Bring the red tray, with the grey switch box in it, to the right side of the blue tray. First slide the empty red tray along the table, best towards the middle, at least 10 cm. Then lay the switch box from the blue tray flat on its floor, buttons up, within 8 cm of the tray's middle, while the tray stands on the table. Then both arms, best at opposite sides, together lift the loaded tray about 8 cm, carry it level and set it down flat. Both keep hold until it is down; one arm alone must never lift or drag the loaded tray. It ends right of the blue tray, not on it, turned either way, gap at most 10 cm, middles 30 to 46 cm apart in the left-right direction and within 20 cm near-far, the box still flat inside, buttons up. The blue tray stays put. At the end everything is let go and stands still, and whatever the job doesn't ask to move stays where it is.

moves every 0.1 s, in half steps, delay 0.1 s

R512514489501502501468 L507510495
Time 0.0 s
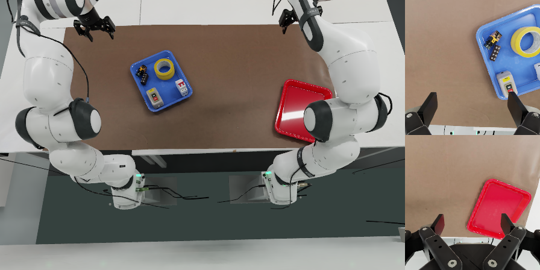C573 R593699418505600493600496505088e600656309 L390710424504600498600497509088e394656307

R523526480500504503468 L512518489500496500500
R541546467502506504469 L523530483500494500500
R551558452503508505485 L530540479501492501500
R551556443505506507500 L533538473501492501500
R552556434506506508500 L536540465504490501500
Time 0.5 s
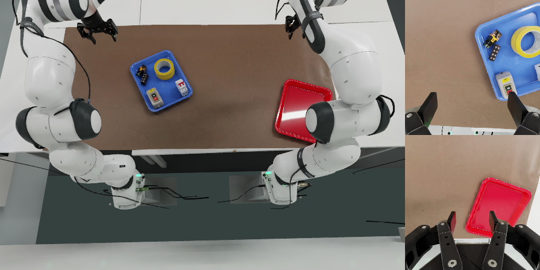C573 R600706416504600492600496500055e601655305 L393716423504600496599497511088e395656306

R550558429508506510500 L537540458504488501500
R550562429506506511500 L540542453504488501500
R534548442506504511500 L533530457504490501500
R534548442506504511500 L533532457504490501500
R535550443508504510500 L535534458504490501500
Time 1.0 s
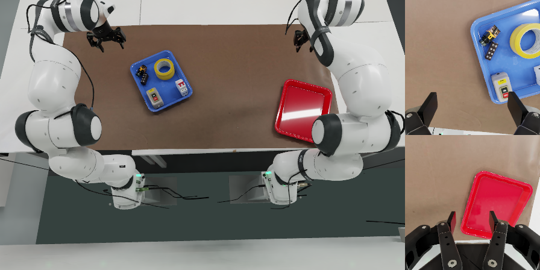C573 R610716408501600493600499496056e603653294 L398723419503600496599498516088e396655302

R542558441508506510500 L539542457504488501500
R531546450508504510500 L532532461504490501500
R534546447508504510500 L533534460504490501500
R535548446508506510500 L535536458504490501500
R542556441508506510500 L540542455506488500500
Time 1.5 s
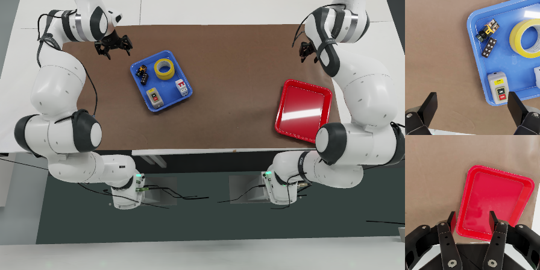C573 R618725401499600494600501492056e604653287 L403730415502600496598498521088e397655298

R530542452508504510500 L532530461506490500500
R531544450508504510500 L535532458506490500500
R534546450508506510500 L536534457506490500500
R542554444509506511500 L542540457506488500500
R531542453508504510500 L535530461506490500500
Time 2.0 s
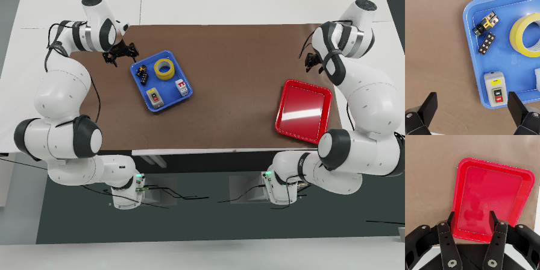C573 R626734394495600495599504487056e605653281 L408738411501600497597499526088e398654295

R533544452509504508500 L536530460504490498500
R533544452509506508500 L536532460504490498500
R540552447510506509500 L540538458504488498500
R530540454509504508500 L533530463504490498500
R531542453509506508500 L536530460506490500500
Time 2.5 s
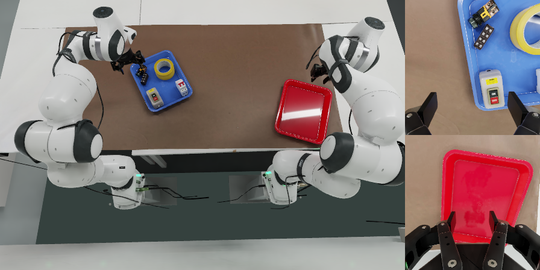C573 R635744386492600497598508483056e606653277 L414746407500600497595500530088e399654292

R533544452509506508500 L539532460507488498500
R541550448509506508500 L542538457507488498500
R530538457509504505500 L535528461504490498500
R532540456509504505500 L533528460504490498500
R534542453509506505500 L535530461504488498500
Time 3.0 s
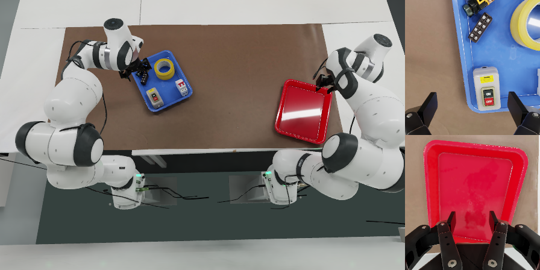C573 R644755379488599499597512478056e606654275 L420755402500600497593501535088e399654291

R542550447510506507500 L540536458505488497500
R533538457509504505500 L533528463505490497500
R534540456509504505500 L533528463504490498500
R536544457509506505500 L535528461506488500500
R544552451509506505500 L539532460506488500500
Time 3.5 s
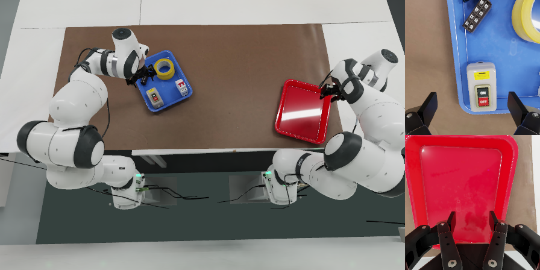C573 R652763371485599502595515474056e607654274 L425763398499600498591501540088e400654290

R535542461507504504500 L532524464504490498500
R535542464504504504500 L528520466504492498500
R532538470504504504500 L523516472505492497500
R533538473504504504500 L521514473505492497500
R530538476504504504500 L521512473504492498500
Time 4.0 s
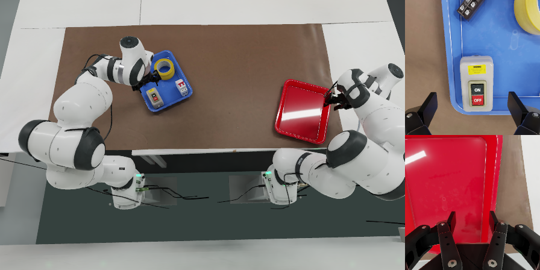C573 R658770365483598504594518471056e608654274 L429768395499600498590502543088e401654290

R524532479504504504500 L520510475504492498500
R514522488 L517502481504494498500
R509518490 L516502482504494498500
R508514491 L515500484504496498500
R508514491 L515502484504496498500
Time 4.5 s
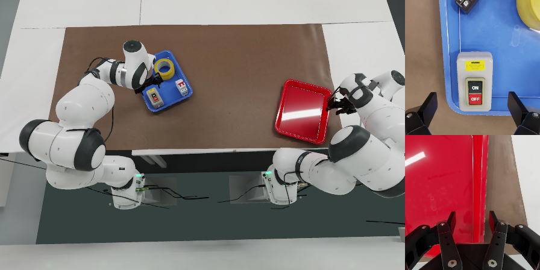C573 R663775362482598504593519469056e610654276 L431771393499600499589502546088e401654290

R509516490506502503500 L515502484503496497500
R511516491506502503500 L515504484503494497500
R509518490506502503500 L515504484503494497500
R507514493 L513502485504496498500
R504510496 L512500487504496498500
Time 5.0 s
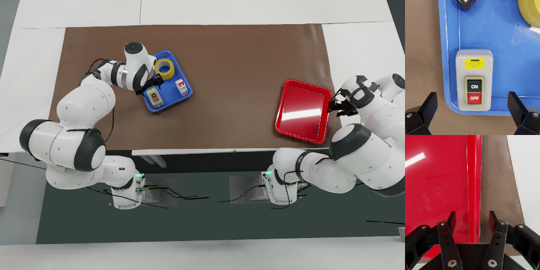C573 R664777360482598505593519469056e610654277 L432772392499600499589502546088e402654290

R501506499 L512498487
L511496488
L509496490
L508494488
L504494490
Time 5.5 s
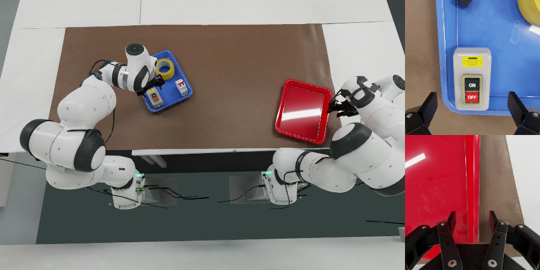C573 R665778360481598506593520469056e610654277 L433773391499600499588501547088e402654289

L501492493
L498494496
L499496499
hold
hold
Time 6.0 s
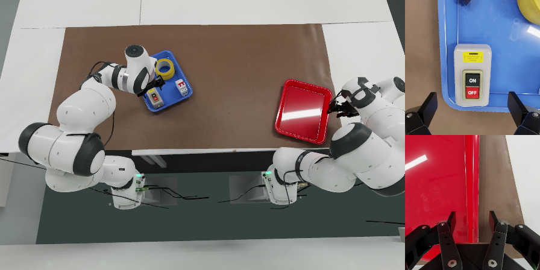C573 R665778360481598507593521469056e610654277 L433771390499600501588500548088e401654287

hold
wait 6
R500514500
R499528501
R499542501
R500548500
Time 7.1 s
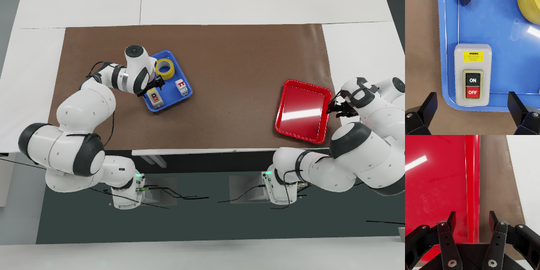C573 R665780360481598508593521469056e610654278 L433771390499600501588500548088e401654287

R500542500
R501536501
R501530501
R502526504
R500518503
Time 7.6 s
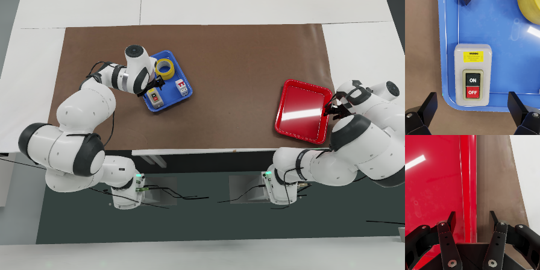C573 R665787359481598507593520468056e612653284 L433772390499600501588500548088e401654287

R499516504
R499518504
R499520504 L500498503
R500518503 L502498504
R502514504 L502498504
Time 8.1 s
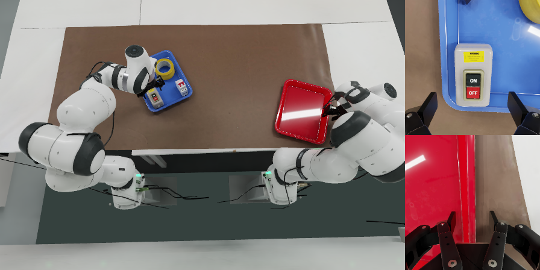C573 R664789359481598507593520468056e612653286 L433772390499600500588501548088e401654287

R502508504
R500504506
R500502506
R500500506
R500500506
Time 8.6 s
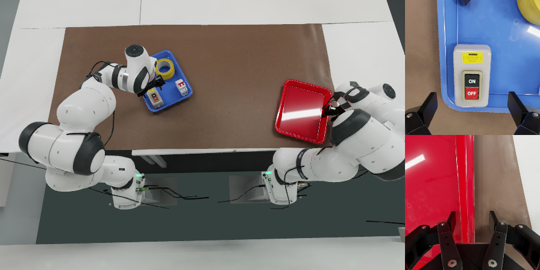C573 R664791359481598507593520468056e613653287 L433772390499600500588500548088e401654287

hold
hold
hold
hold
hold
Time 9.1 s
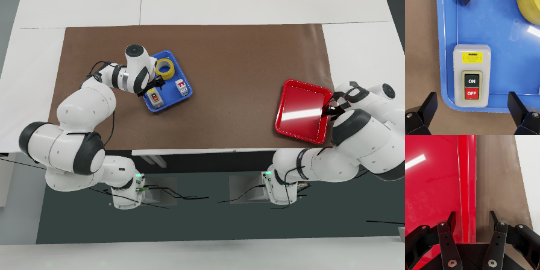C573 R664791360481598508593521469056e613654287 L434772390499600500588500548088e401654288

hold
hold
hold
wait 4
R499500499499500501460
R499500499499500501460
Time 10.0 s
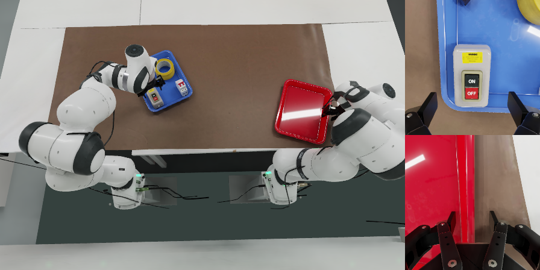C573 R665791360481598507593520469055e613654288 L434772390499600500588500548088e401654288

R499500499499500501460
R499500499499500501461
R503500497499500499476
R505502494500500497481
R505502494500500497481
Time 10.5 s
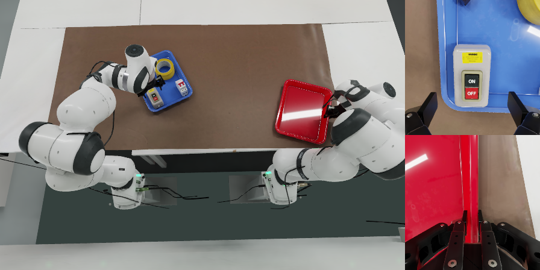C573 R664790361479598507593522469018e613654288 L434772390499600500588500548088e401654288

R505502494500500497481
R505502494
R505502494
R505502494
R504502496
R493496499
R480488504
R465486509
R450484511
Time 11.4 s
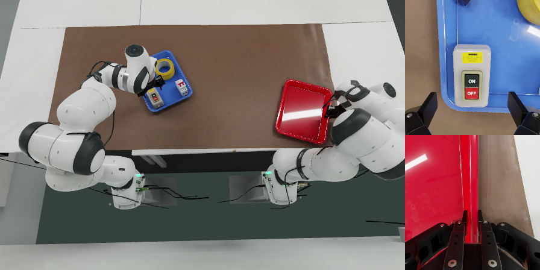C573 R664790361480598507593521469018e613653287 L434772390499600500588500548088e401654288

R422486518500496500490
R399488522501494501490
R405490519501494501490
R398490521501494501490
R392488521501494501490
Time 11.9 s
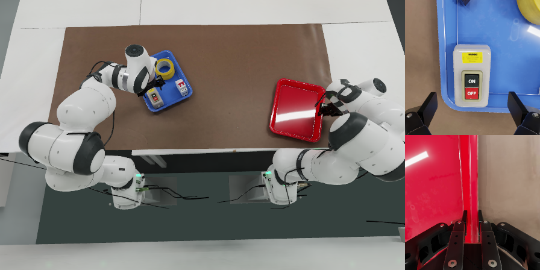C573 R655790364481598506594520472018e611653286 L434772390499600500588500548088e401654288

R391488523501494501490
R385488523501492501490
R384488525501492501490
R391488523503494503490
R388488523502494504490
